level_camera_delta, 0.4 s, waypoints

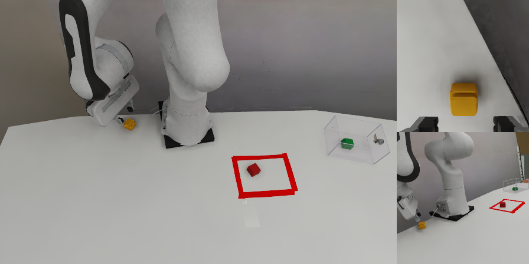R -211 669 541, 32 93 -16, 43 0 90, 46. Camera 728, 5 81 58, 100 -6 0

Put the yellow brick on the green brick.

R508531494501499500505
